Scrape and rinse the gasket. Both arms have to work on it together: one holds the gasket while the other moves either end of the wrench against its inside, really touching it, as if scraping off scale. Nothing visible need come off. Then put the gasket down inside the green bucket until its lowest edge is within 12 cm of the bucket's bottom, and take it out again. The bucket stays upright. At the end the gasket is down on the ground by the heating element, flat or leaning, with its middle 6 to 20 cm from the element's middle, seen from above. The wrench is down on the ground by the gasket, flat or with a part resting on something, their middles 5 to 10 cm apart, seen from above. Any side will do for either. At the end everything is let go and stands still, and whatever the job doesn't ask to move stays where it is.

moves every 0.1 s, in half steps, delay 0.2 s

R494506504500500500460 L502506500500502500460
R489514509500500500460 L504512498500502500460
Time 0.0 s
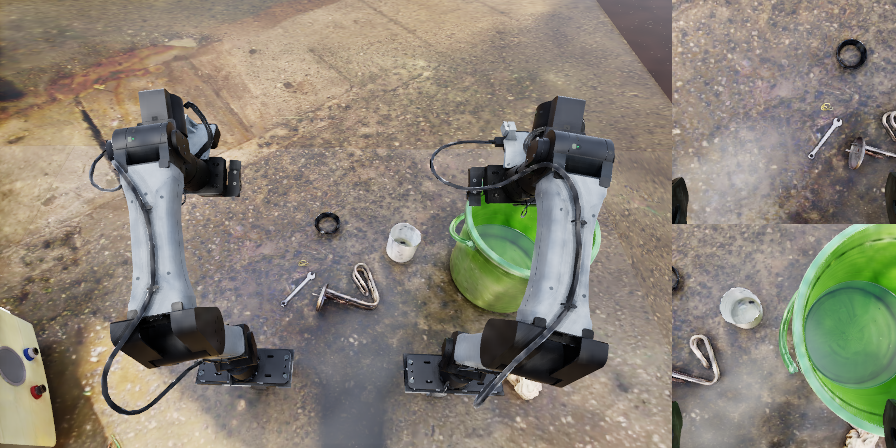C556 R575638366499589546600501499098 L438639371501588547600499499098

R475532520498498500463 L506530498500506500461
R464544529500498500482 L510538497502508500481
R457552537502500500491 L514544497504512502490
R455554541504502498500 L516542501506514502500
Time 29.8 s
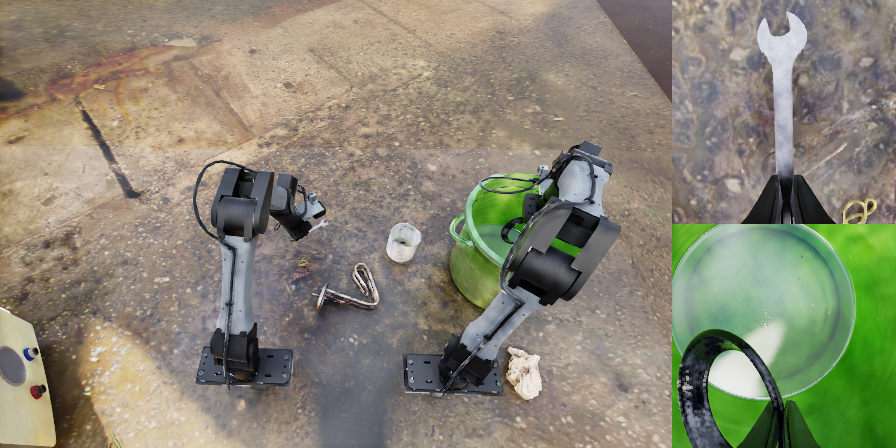C556 R620689379513598514597490476005 L472745408527594520559500419008

R484584497495496514496 L566504501507524481494
R486584499499496512496 L564506501507524481494
R484598497499496512496 L564512501507524481494
R482584495497496512496 L564508495505524482494
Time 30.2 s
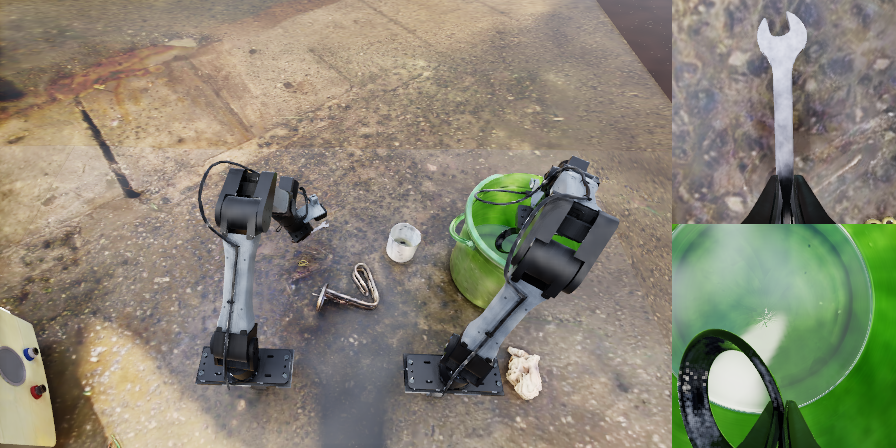C556 R621701379512599511597491476005 L473749410528594521558501418008

R482584497499496512496 L562506493505522482494
R484582501501496510496 L562504495505522480494
R482590499501496510496 L562504495507522479494
R480582495499496512496 L562504493505522480494
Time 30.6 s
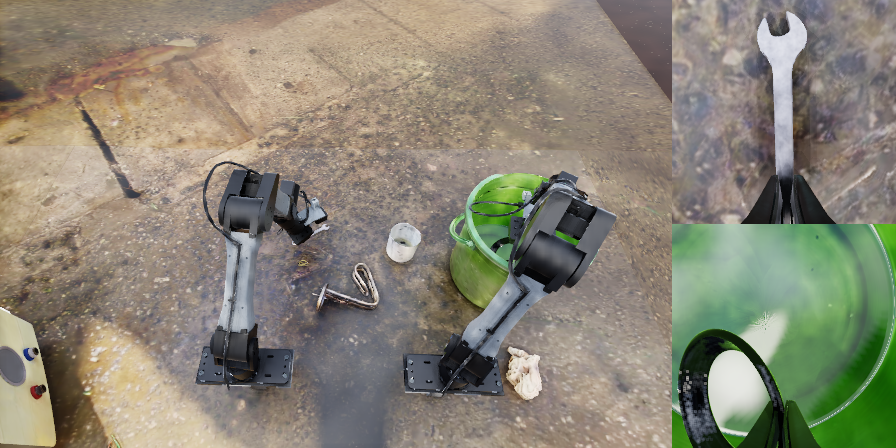C556 R621713379511599511597491476005 L473753410528594521557502418008

R480570495499496512496 L562498491505522480494
R482556499501496512496 L562494491503522480494
R482552497499496512496 L562492491503522480494
R477550492497496512496 L562490491503520480494
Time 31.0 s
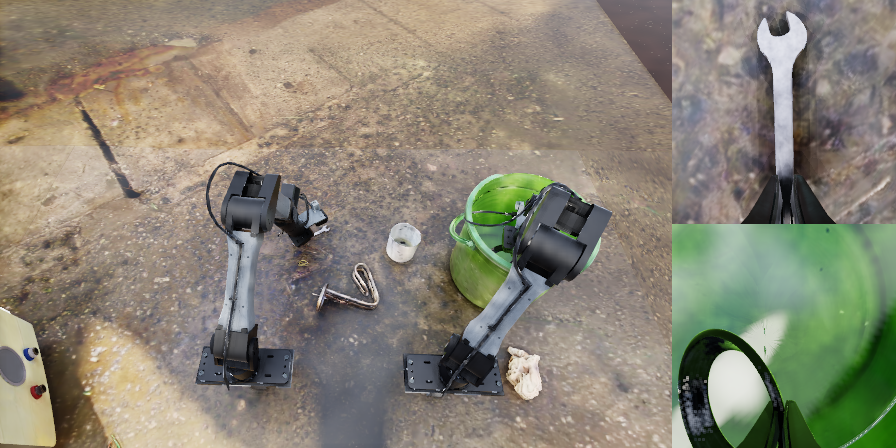C556 R621723379512599511597491476005 L473756410528593522556503417008

R475546488497496512496 L562490491503520480494
R473542486495496512496 L561490489501520480494
R473540488495496514496 L561492487501520480494
R473540488495496514496 L561492485501520482494
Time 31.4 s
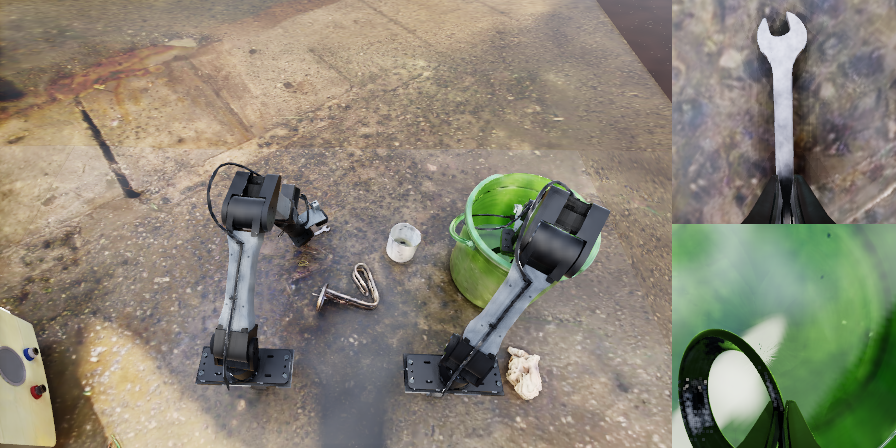C556 R622727379512599512597491476005 L473757411528593523556504417008

R471540486495496514496 L559494484499520482494
R471536486495496514496 L559494482499520482494
R471532484495496514496 L559494482499520482494
R471528484495496514496 L559492482499520482494
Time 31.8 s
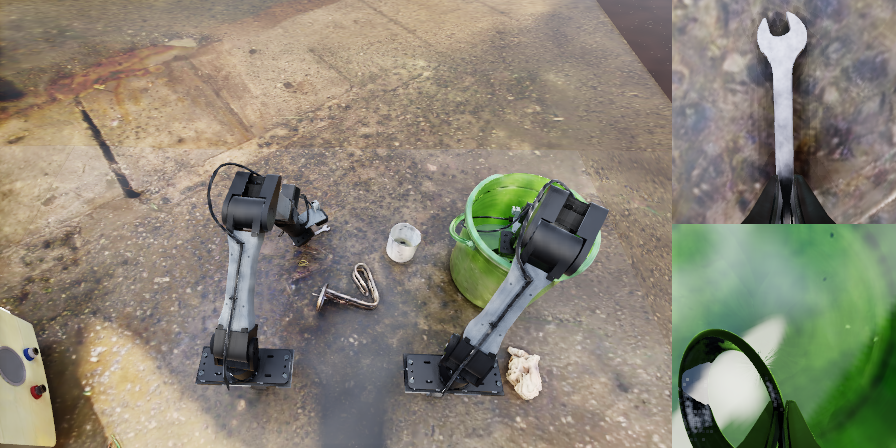C556 R622730380512598512597491476005 L473757412529593524556504417008

R471524484495494514496 L559492482499520482494
R471524484495496514496 L559492480497520482494
R471524482493496515496 L559492480499520482494
R469524482493496517496 L555492480497520482494
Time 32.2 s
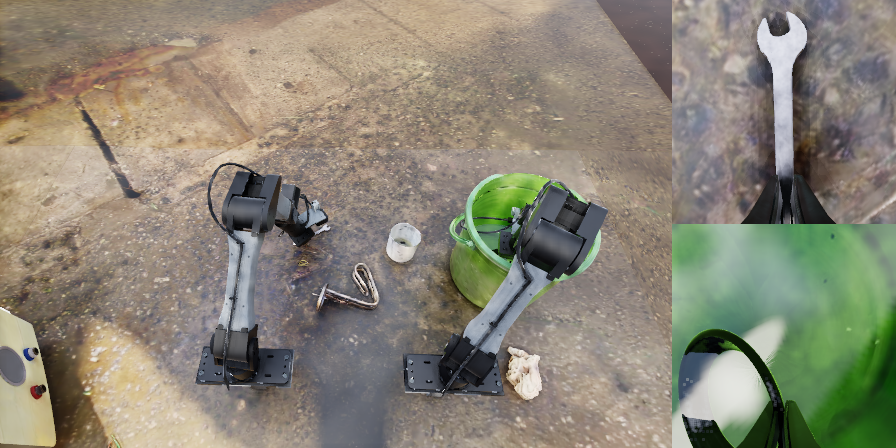C556 R622730380513598513597490476005 L474757412529593524556504417008

R471520484493496515496 L545492485497514484494
R475512488495496512496 L527492490497508486494
R483504493499498508496 L514494493497504490494
R492502497 L508496495498502494494
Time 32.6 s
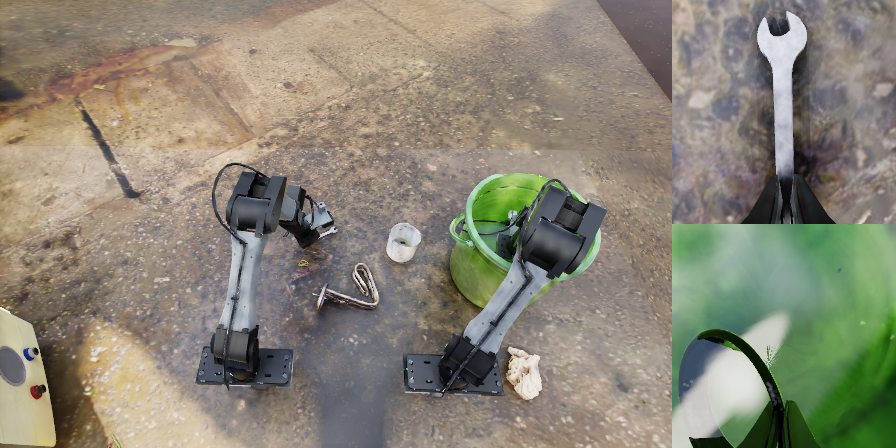C556 R619733378508599510597494478005 L480757410535591521549501413008

R496500500 L502498498
hold
R502498502
R502498502
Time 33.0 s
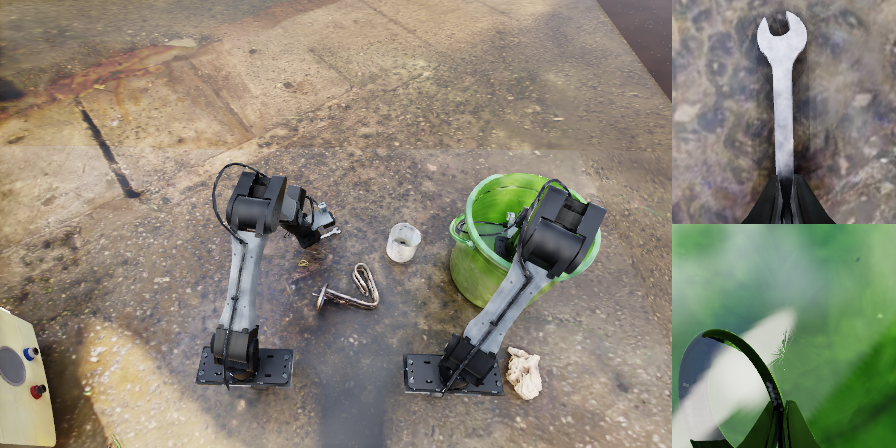C556 R618733377506599510598497478005 L481756409538590520548499412008

R504498502
R502498502
R502498502
hold
R502498502
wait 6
R502488500 L498502500
R502478502 L498504500
R502450502 L500508500
R504420502 L500512500
R507392508 L500514500
R511376513506500496496 L500514500
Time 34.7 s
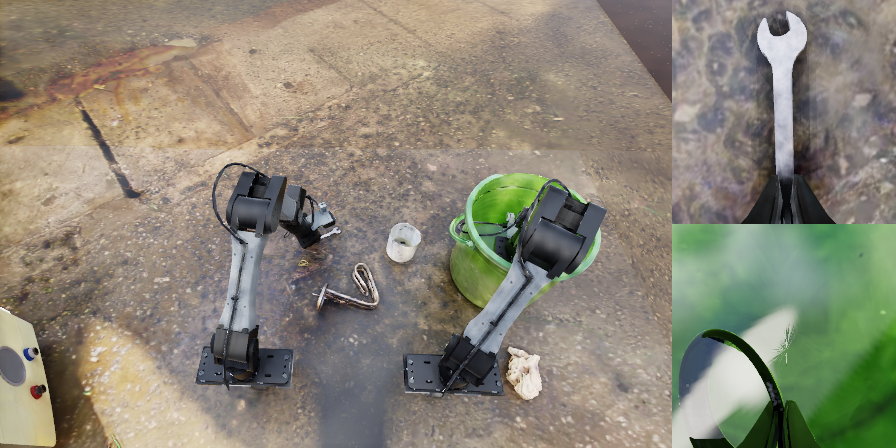C556 R617732376504600508598498478005 L481756409538591520548499412008

R509376509 L500510502
R502384502 L500506504
R496390494 L500504506
R495390492 L500504506
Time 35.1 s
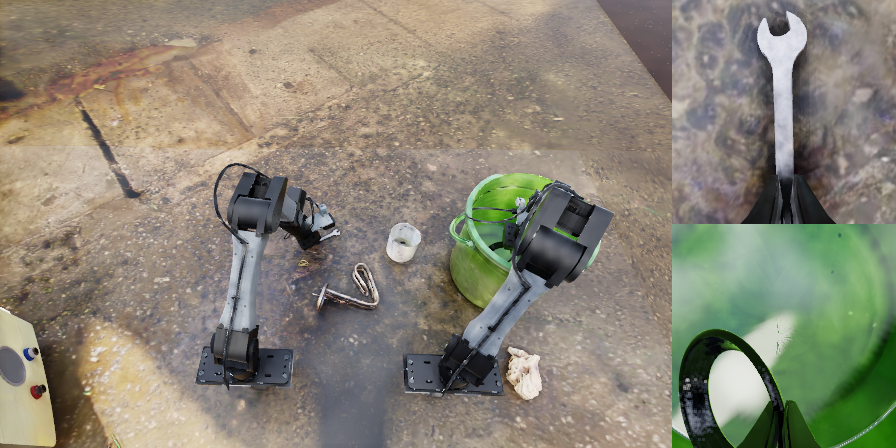C556 R619715379507599511598496478005 L481758408537591519548498412008

R493414492 L500504506
R493410492502500498496 L500502504502500500514
R489404493504500498496 L500502502502500500514
R490390497506500496496 L500500502502500500511
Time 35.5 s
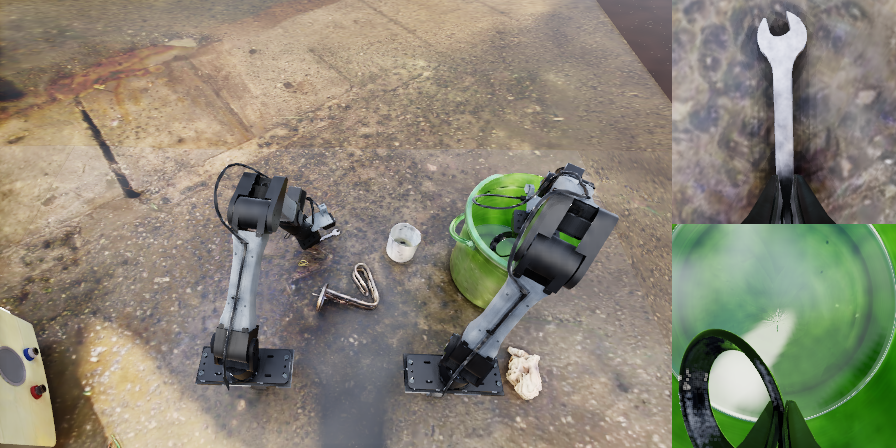C556 R619703379506599511598496478005 L481758409537591519548499412009

R494404502508500493496
R492404503510500493496 L498496496
R488404497508502493496 L498490494
R486392499510502493496 L498486494
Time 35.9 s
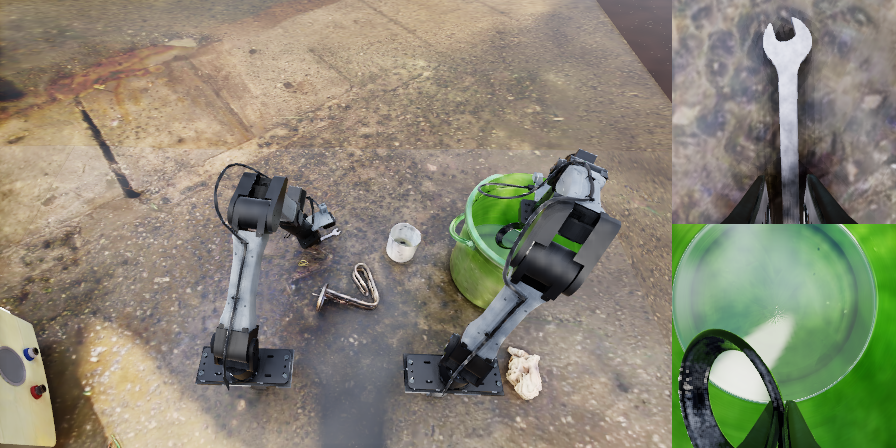C556 R619691379508599513597495478005 L481758410538590521548500412020

R488408503510502493496 L498486494
R480404503512500493496 L497472492498500500516
R472406502510498493496 L495458492498500500516
R468400504512498493496 L495448490498500500509
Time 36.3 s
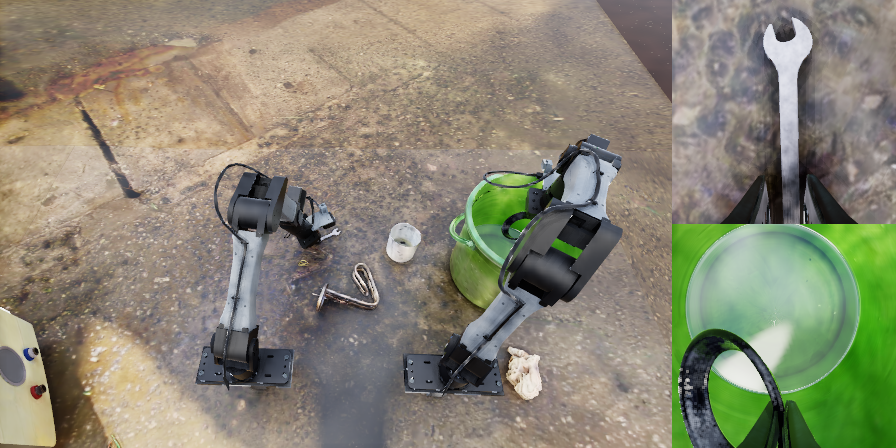C556 R618680379510598516597494477005 L481758410538590521548500412027

R448392508512492495496 L490420495
R430392509512488499496 L482400499
R411416511506484506496 L468398498
R400440509503482510496 L458408495
